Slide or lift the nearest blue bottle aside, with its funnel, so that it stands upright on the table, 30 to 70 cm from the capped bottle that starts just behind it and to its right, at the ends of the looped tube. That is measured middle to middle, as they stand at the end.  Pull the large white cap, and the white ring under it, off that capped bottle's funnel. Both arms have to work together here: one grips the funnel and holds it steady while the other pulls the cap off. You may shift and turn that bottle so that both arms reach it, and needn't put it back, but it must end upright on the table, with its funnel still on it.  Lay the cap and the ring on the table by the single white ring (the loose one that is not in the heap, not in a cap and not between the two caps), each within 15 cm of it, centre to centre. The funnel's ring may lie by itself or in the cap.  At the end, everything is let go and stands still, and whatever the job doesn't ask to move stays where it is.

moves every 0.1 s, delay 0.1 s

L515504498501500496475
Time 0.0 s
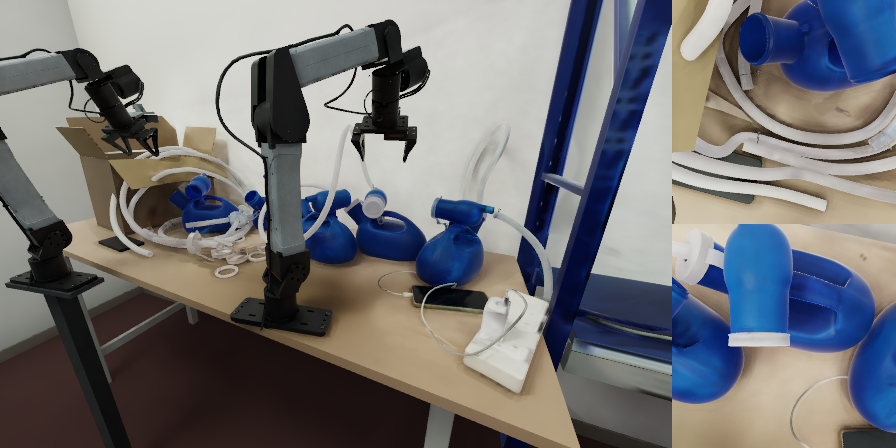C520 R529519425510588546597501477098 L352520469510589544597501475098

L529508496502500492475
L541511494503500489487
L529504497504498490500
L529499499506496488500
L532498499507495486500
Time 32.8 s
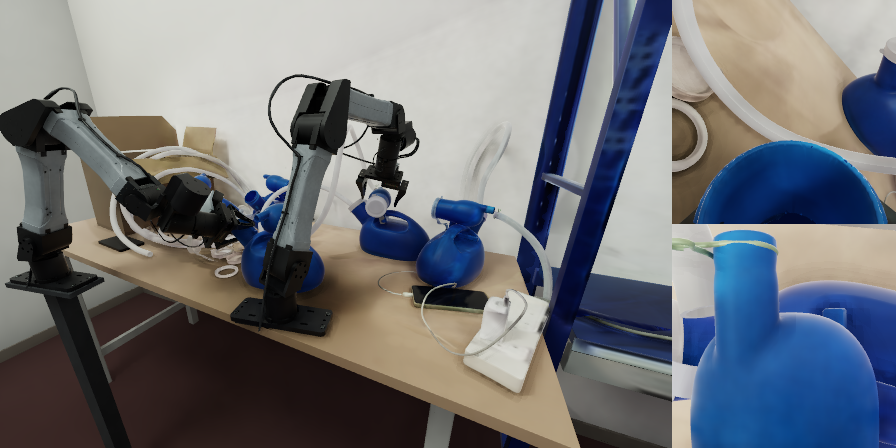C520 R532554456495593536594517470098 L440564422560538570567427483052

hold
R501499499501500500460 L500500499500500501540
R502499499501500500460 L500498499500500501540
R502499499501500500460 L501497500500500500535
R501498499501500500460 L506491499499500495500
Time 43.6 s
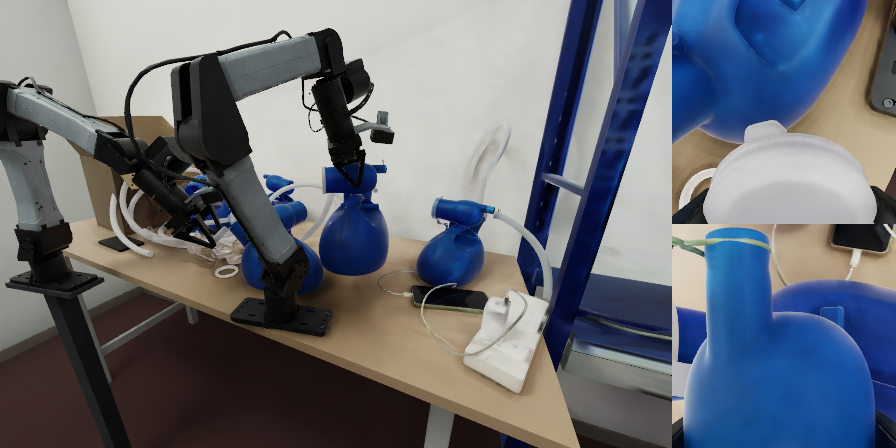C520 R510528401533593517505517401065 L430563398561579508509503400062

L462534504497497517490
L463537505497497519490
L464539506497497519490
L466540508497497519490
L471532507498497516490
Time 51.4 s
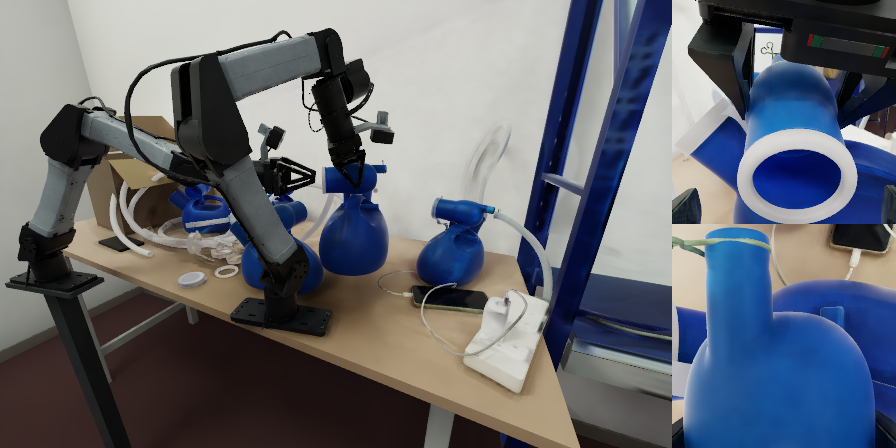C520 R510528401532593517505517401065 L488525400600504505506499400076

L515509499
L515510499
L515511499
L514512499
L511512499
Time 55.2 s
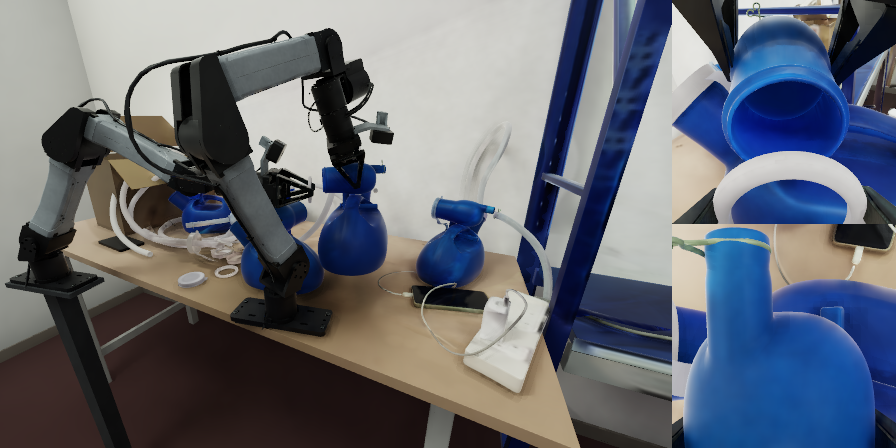C520 R510528401532593518505517402065 L485532399600509503503501400056

R521496527500482500490 L450492504500499513490
R524496536501477501490 L451500504500499516490
R523494543501473501490 L453511505500499519490
R521493545502471501490 L454520505500499521490
R518492544502470501490 L455527504500499523490
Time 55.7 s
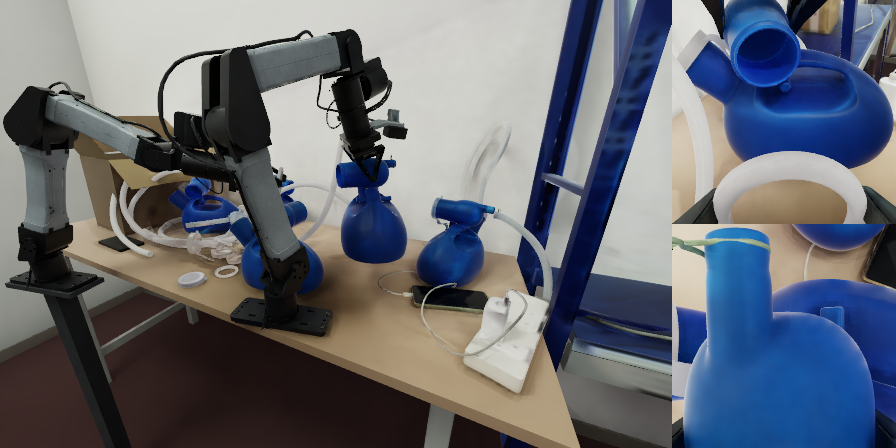C520 R519526411529593522525515404065 L469528400597522503503502400056

R516492543502470501490 L456529502500499523490
R513494541502470502490 L457531500500499523490
R510495540501470502490 L458533499500499522490
R504499536501470503490 L459536497500499522490
R499502533500470504490 L460538494500499522490
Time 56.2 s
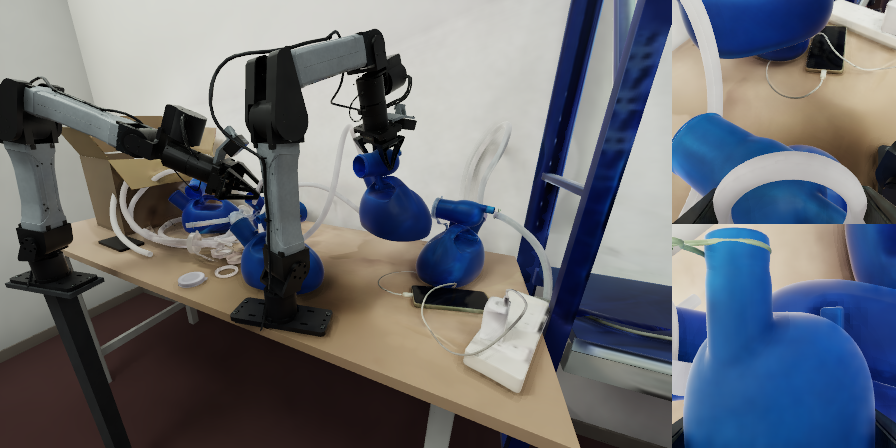C520 R529522427522592531555515417065 L456535401590544504502504400056

R491508527500469505490 L462540491500499522490
R486512524500469505490 L464541489500499522490
R480517520500469505490 L465542487500498521490
R477518519500469505490 L465544488500498521490
R478520517501469505490 L466547490500497522490
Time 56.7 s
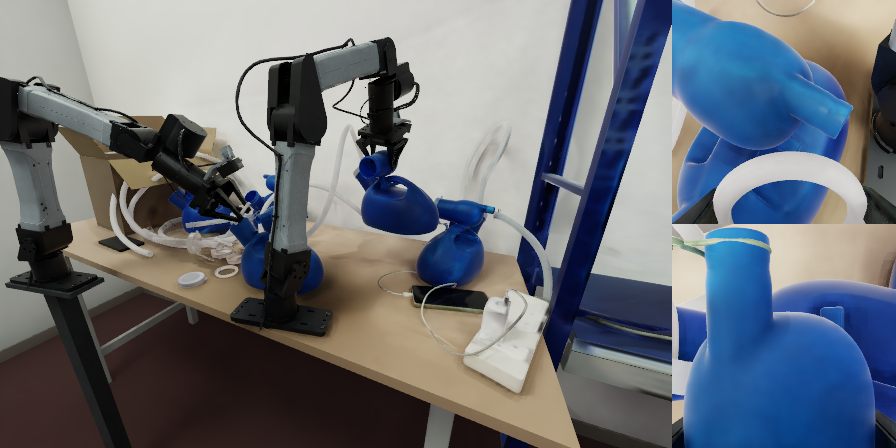C520 R529524436512593535578513439065 L447548399577563503500505400056

R480524516500469505490 L467550492501497522490
R483525516500469506490 L469554494501497523490
R485524518501469505490 L469558495501497524490
R487522518501468506490 L469559496501497525490
R487521517502468506490 L469556496501497524490
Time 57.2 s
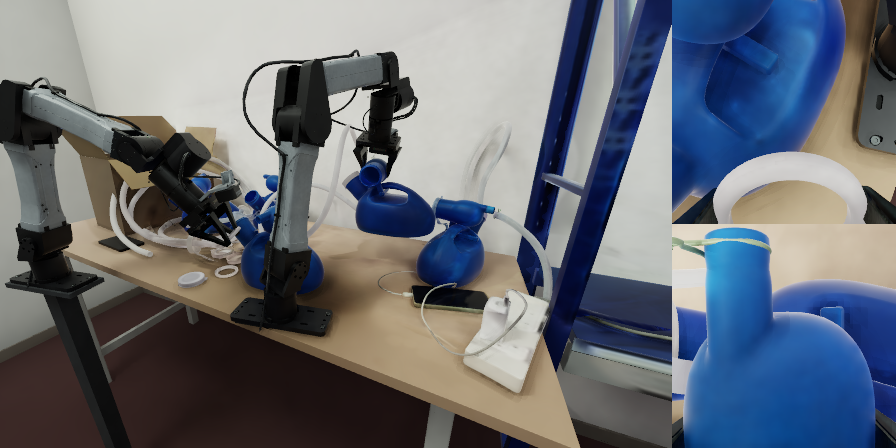C520 R526531440499594534594513467065 L440562396562578504500505400056

R489520517502468506490 L470552496501498524490
R491518516503469505490 L472548496501498523490
R494523511503478505490 L475540496501498520490
R495529506502487506490 L479531495500498516490
R495530502502494507490 L481523495500498513490
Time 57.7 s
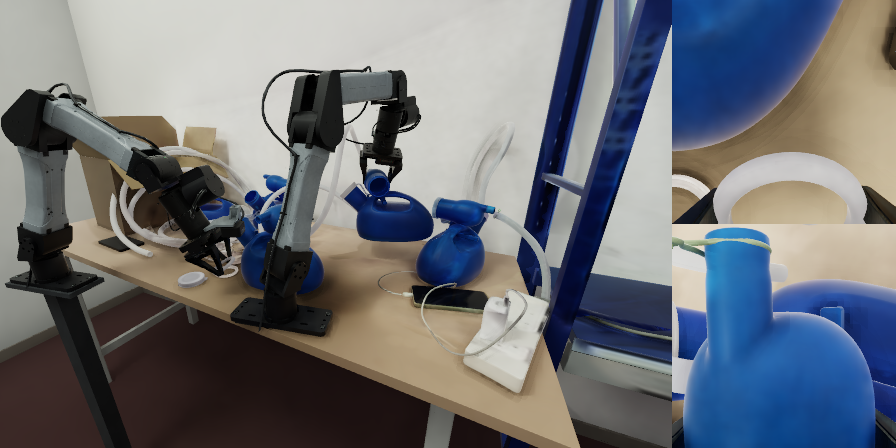C520 R527539445489594531599512497065 L434579396542591506500506400056

R494522502502497507490 L484515495500499510490
R494517503503498505490 L485514495500499509490
R494513504504499505490 L485514495500499509490
R493514503503500505490 L485515495500499510490
R492510502503500505490 L485515495500499510490
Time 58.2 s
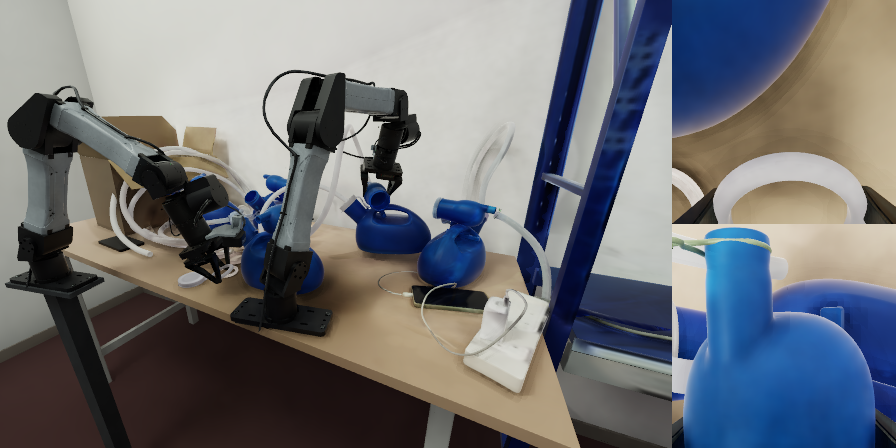C520 R527548446486594530599514500065 L432583396535593506500506400056

R492507502503500505490 L485514495500499509490
R491506502503500505490 L484513495500499509490
R490506501503500505490 L484513495500499509490
R490507501503500505490 L484514495500499509490
R489505500502500505490 L485513495501499509490
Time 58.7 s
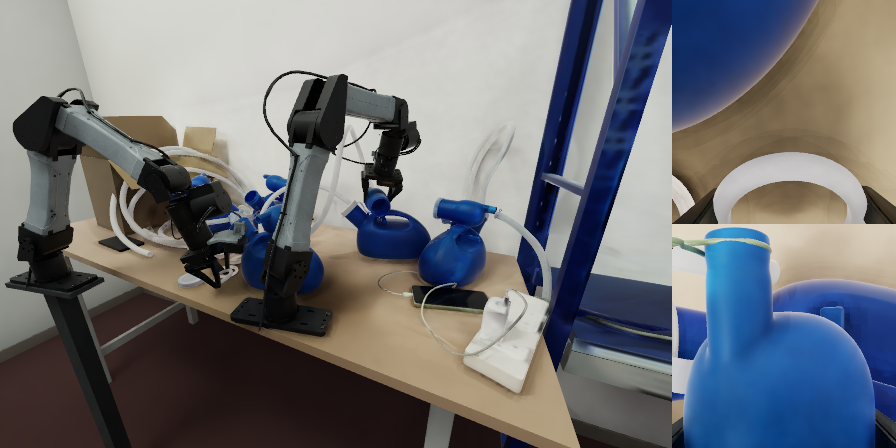C520 R528553447487594531599514500065 L431586395531595505500505400056

R489500500503500505490 L485510496501499508490
R490499499502500505490 L486507496501499507490
R490499498502500505490 L486506497501499506490
R489498499502500505490 L486506497501499506490
R489498498502500505490 L487506497501499506490
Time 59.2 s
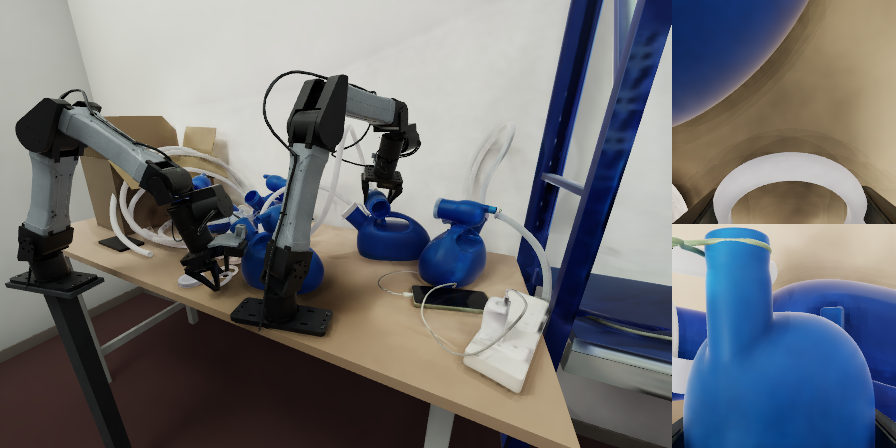C520 R528554447487594531599513500065 L431588395529596505500505400056

R490499499502500506490 L488505497501499505490
R491498499501500505490 L491504499500499504490
R493498500501500504490 L495503500
R495498499 L497503501
R497499499 L499502501
